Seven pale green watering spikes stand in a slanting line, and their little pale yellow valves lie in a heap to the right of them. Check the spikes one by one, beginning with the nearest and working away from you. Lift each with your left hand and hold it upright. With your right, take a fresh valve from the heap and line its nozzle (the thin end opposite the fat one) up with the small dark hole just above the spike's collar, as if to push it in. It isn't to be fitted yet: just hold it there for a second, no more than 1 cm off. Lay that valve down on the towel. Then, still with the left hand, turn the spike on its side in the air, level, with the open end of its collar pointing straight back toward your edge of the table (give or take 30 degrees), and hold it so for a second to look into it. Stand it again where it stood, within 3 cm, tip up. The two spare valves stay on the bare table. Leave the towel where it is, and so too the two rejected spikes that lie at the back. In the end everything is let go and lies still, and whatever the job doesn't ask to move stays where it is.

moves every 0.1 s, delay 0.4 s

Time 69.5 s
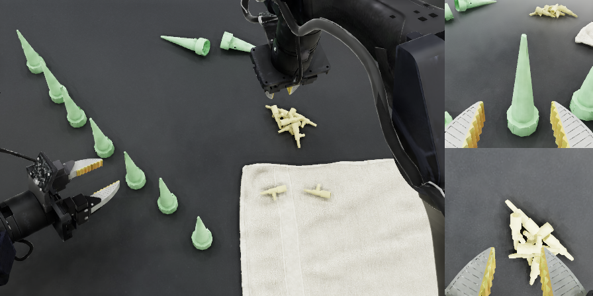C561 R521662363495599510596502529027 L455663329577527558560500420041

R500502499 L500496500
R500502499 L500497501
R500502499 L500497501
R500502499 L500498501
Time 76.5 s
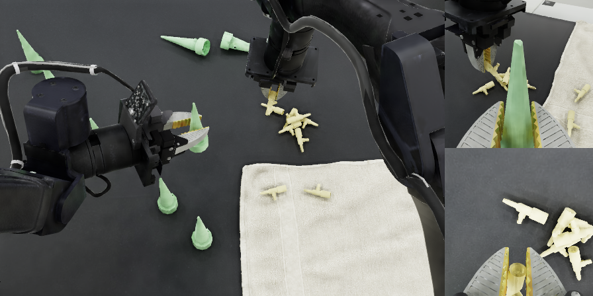C561 R518664362491599505598510481010 L491642336587527541543497410016

R480456487499528513491
R480456486498528513491
R480456486497528512491
R481457485496528512491
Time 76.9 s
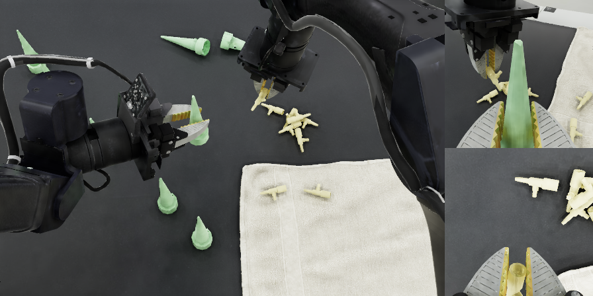C561 R514658359485599506588517455010 L492638337587525542543499410016

R480456486497528513491
R480453488498527513491
R482453488498525512491
R485459489498520510491
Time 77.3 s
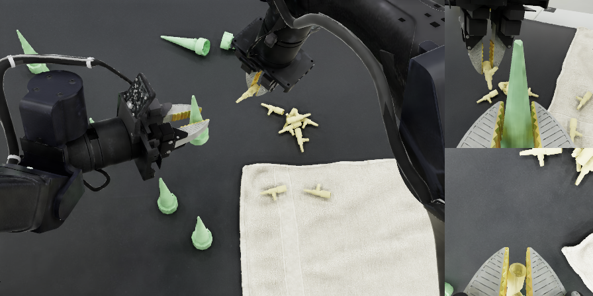C561 R510652356479597506571520433010 L492638337587526542543499410016

R486462491499517510491
R487462493500515509491
R487460493501513509491
R487459493502512509491
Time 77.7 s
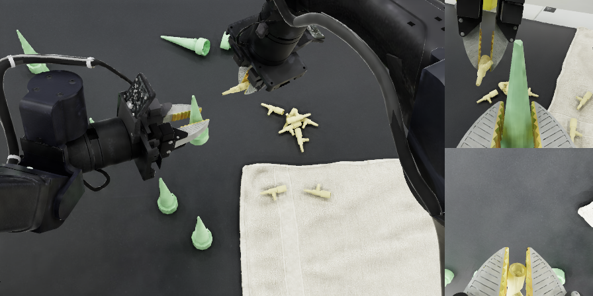C561 R506647353473596506550520416010 L492638337587526542543499410016

R487459494502510508491
R487459494503509508491
R488460495503508508491
R489462496504506507491
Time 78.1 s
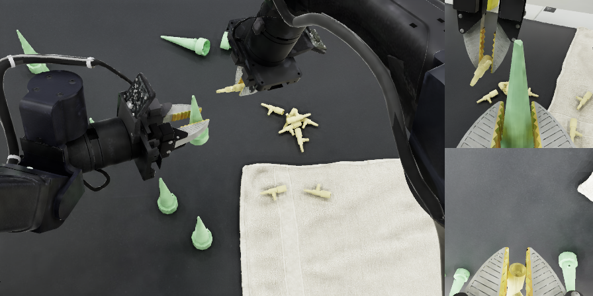C561 R505645352471595505537516408009 L492638337587526542543499410016

R491464497505504506491
R491465497506502506491
R492465497506501505491
R492465497506500505491
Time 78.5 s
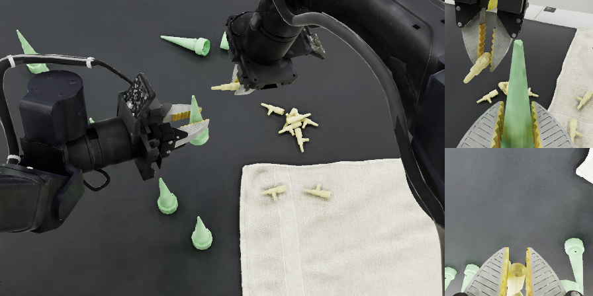C561 R503643351469595505528514405009 L492638337587526542543499410016

R493470498506500505491
R496480499504500503491
R499492499
hold
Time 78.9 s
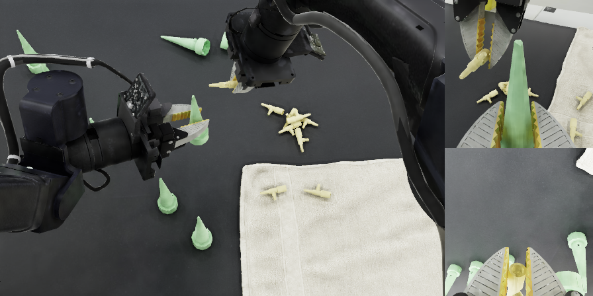C561 R502640350467594506525515404009 L492638337587526542543499410016

R500503500
R500503500
R500503500
R500503500
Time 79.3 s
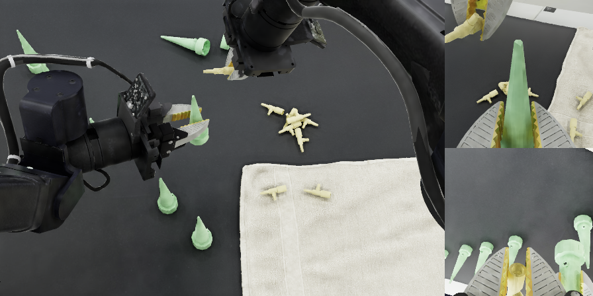C561 R501633350464593510525520405009 L492638337587526542543499410016

R500503500
R501503500
R501503501
R501503501
R500503501
R500503501
R501503501
R501503501
R500503501
R500503501
R501503500
R501502500
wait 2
R501502500500497499491
R500503499501494499491
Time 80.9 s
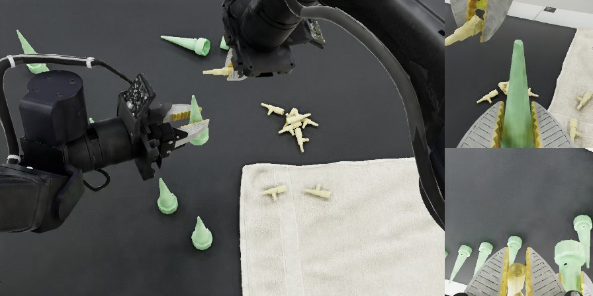C561 R501634350464593510525520405009 L492638337587526542543499410016

R500506500503487497491
R500507500505481496491
R499508499507477495491
R499508499508474495491
R499508499508472494491
R499510498508471493491
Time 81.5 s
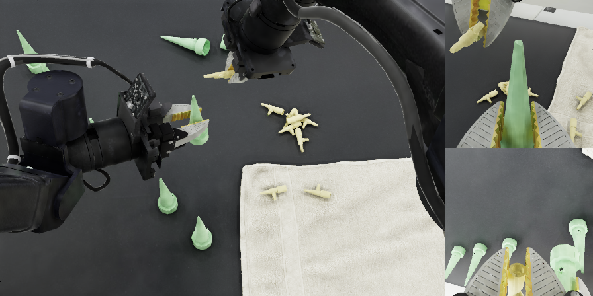C561 R501635349465593508531520407009 L492638337587526542543499410016

R498512498508474493491
R497510497508478494492
R498510496506483495492
R500510496504488496491
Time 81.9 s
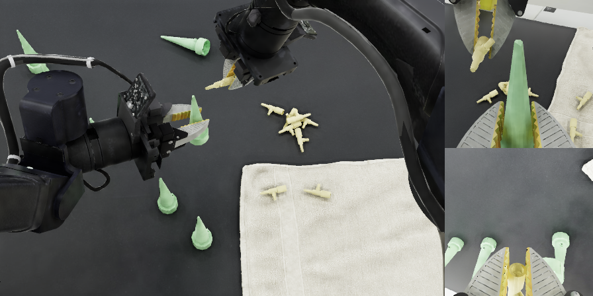C561 R501638349467594505552523418009 L492638337587526542543499410016

R500510494502492497491
R499509493501495497492
R497508492501496497492
R496507492502497497492
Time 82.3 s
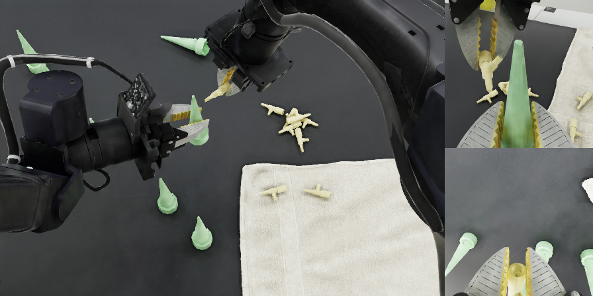C561 R499640348469595504569525432009 L492638337587526542543499410016

R499506493502498498492
R502503495
R503499497
R503497499
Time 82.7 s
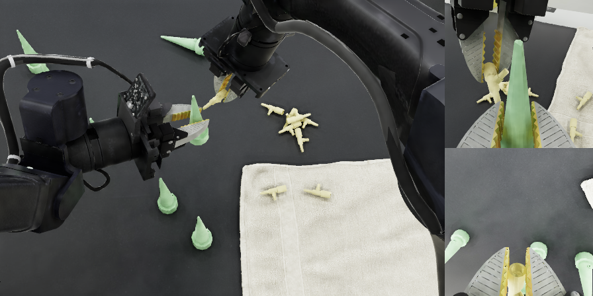C561 R498642346470595503572525435009 L492638337587526542543499410016

R503497499
R503497499
R502495498
R501493499
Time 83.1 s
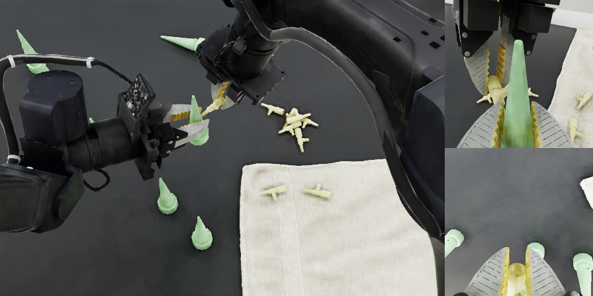C561 R497644345471596502573524436009 L492638337587526542543499410016

R500493500
R500495500
hold
hold
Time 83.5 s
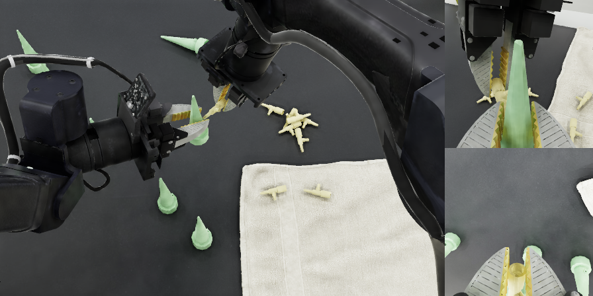C561 R498644345472596503573523436009 L492638337587526542543499410016

hold
hold
hold
hold
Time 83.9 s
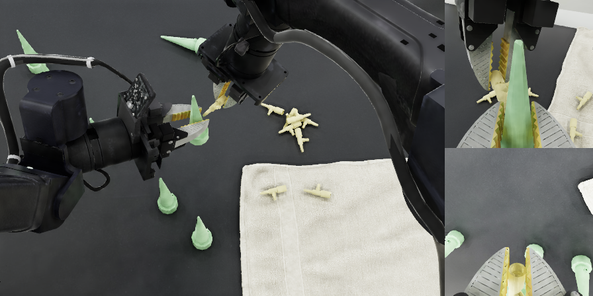C561 R498643345471596504573525437009 L492638337587526542543499410016

hold
hold
hold
hold
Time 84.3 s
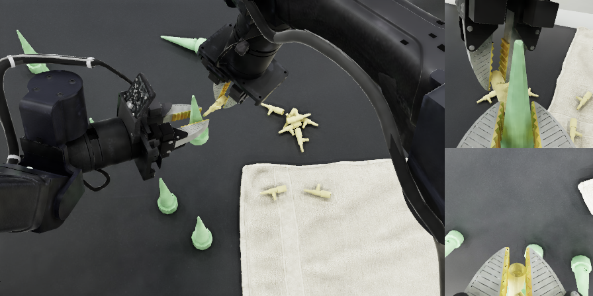C561 R498643345471596504573525437009 L492638337587526542543499410016

hold
hold
R504501503
R508501507
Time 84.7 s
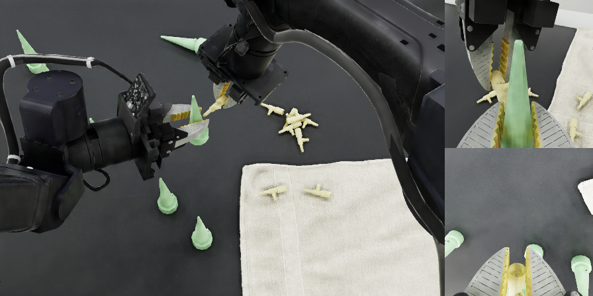C561 R498643345471596504573525437009 L492638337587526542543499410016

R516506500498502498492
R523512493497503497492
R528517482496506496492
R527515477497508496492
R525513472497509495492
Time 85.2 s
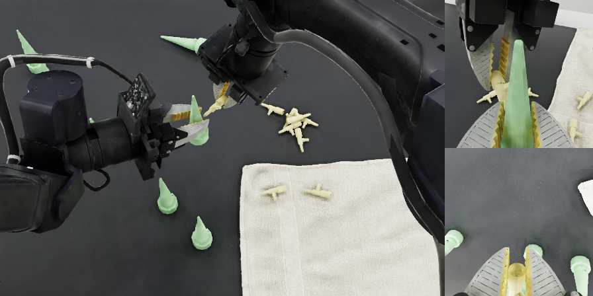C561 R498643345472596504574525438009 L492638337587526542543499410016

R524514471497510495492
R522517470497511494492
R522518469496511494492
R520518469496511493492
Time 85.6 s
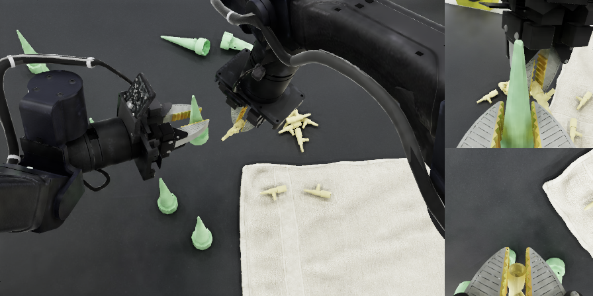C561 R505649337476597500574519435009 L492638337587526542543499410016

R519518468497510493492 L500500500500501500490
R519518468497510493492 L500500500500506500490
R519518468497511493492 L501500499501511500490
R516524475498510494492 L502499498502519499490
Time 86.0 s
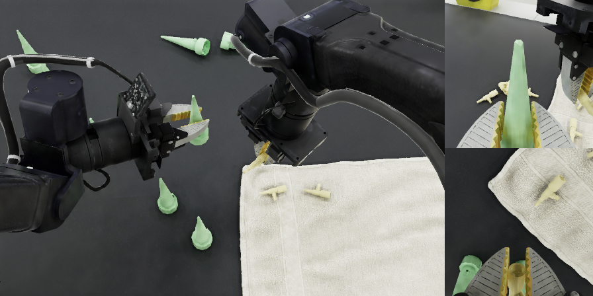C561 R513654326481598498569512429009 L492638337587526542543499410016

R512531482498509495492 L500503497502524500490
R509534490498507496492 L500504495503526499490
R506534494498505496492 L501499494506526497490
R505527496497504496492 L501497494508524496490
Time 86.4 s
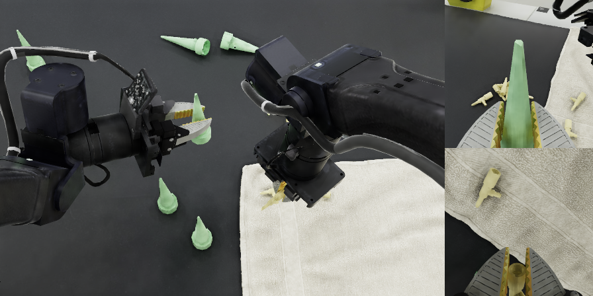C561 R519660315487599497565506424009 L493637337590526536538497408016

R505523495496503496492 L500498496509522495490
R505515497496503497492 L499498498510518494490
R504512497497503497492 L498499500511515494490
R504511497497503497492 L497499501510510494490
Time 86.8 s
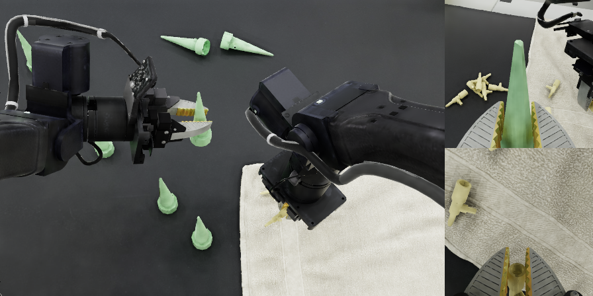C561 R521669313488599499562507422009 L493639336595530513517491402016

R504511497497503497492 L497500502509506495490
R504510498497502497519 L497501502495501497490
R504509498497502497519 L497503501481497499490
R503503498497502498514 L497504502468493500490
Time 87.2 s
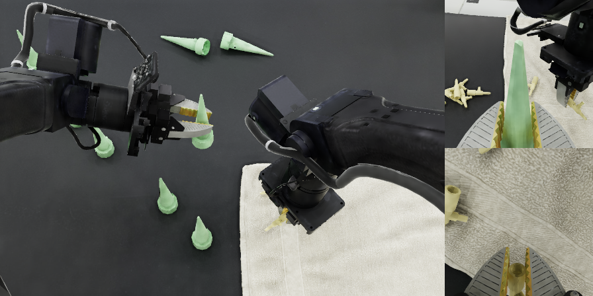C561 R521671312489599499561506421009 L494638334596529498501490400016

R502495500 L496505502458490501490
R500486501 L496505502457490501490
R499480503 L496506501461491501490
R496475508503501501500 L496506502467492501490
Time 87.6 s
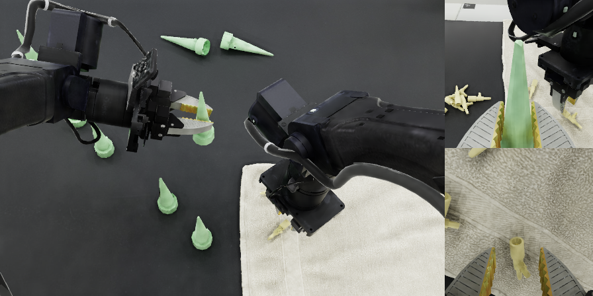C561 R521673312491600497561503421026 L494637335596528495498490401016

R494473512505501503500 L496506502473493500490
R494473512505501503500 L496506501477495500490
R494478511505500503500 L496506500483496499490
R494480510504500503500 L496506500482496499490
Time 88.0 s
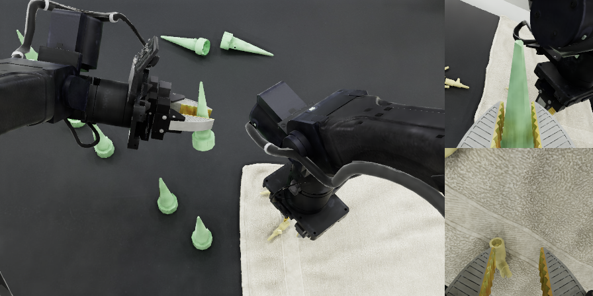C561 R523672309494600492560498420026 L494637335596527495508457410016

R495479509504500503500 L496507500478495500490
R495477510504500503500 L496507500475494500490
R495476510505500503500 L496506500473494500490
R495480510505500503500 L496507499478495500490
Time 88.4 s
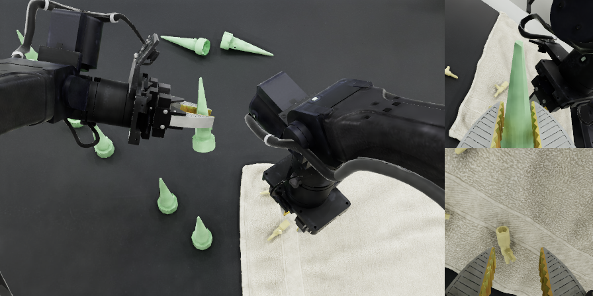C561 R523668310494600493560498420026 L494637335596527495513441420016

R495483509505500503500 L496507499471493501490
R495485509504500502500 L496507499462491502490
R495485509504500502500 L496507499454489502490
R495486509504500503500 L496506499450488503490
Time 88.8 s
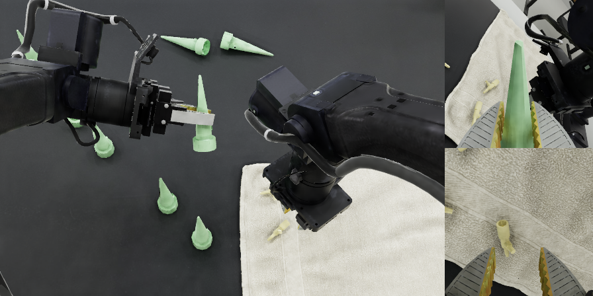C561 R523665310494600493560498420026 L494637335596527495517427434016

R496487508504500503500 L496506499451488503490
R497489506503500502500 L496506499454489502490
R498492504 L496505499467492501490
R499496503 L496505499478495500490
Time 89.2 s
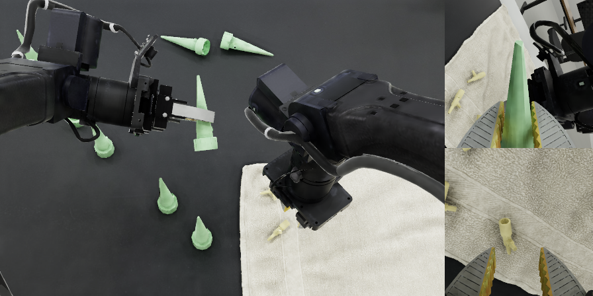C561 R523665310493600494560499420026 L494637335596527495523411461016

L496505499487498499490
L496505499492499499490
L497505500495499498490
L497504500496499498490
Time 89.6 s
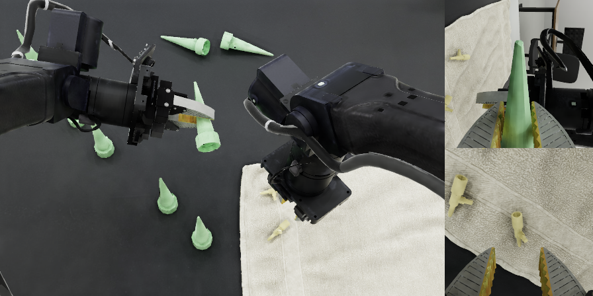C561 R522662312492600496560502420026 L494637335596527495527404499016

L497505499496500498490
L497507498496500499490
L498506498
L499504497
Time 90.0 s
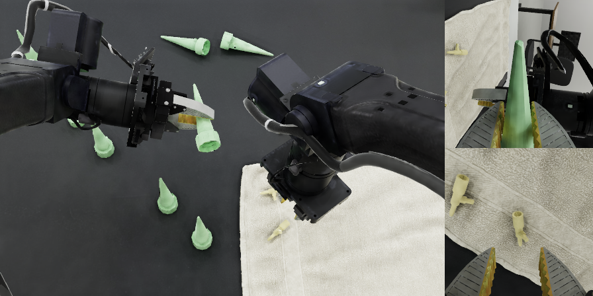C561 R521661312492600497560502420026 L494637335596527495527404505016

L499502498
L500502499
hold
hold
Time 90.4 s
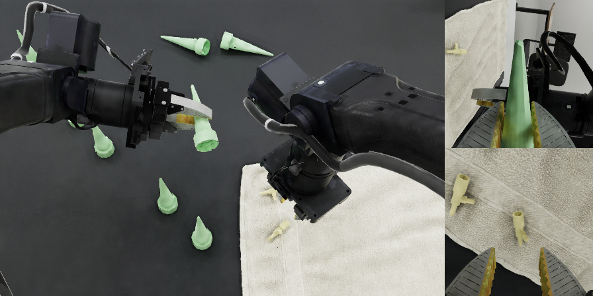C561 R521661312491600497560502420026 L493638336597525494525404508016

L500501500513503499490
L500501500525506498490
L500500500539510497490
L500500500548512496490
L500500502555513495490
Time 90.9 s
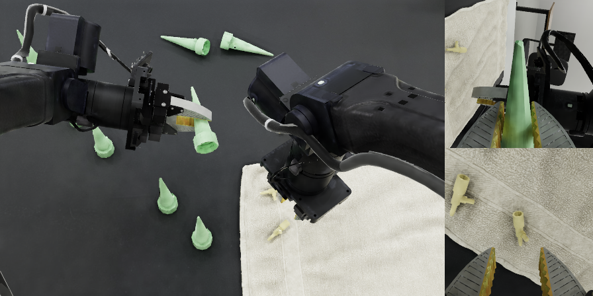C561 R521661312491600497560502420026 L493638335597525494525404508016

L500499503558514494490
L500499503560514494490
L500499503561514494490
L495498502547509497490
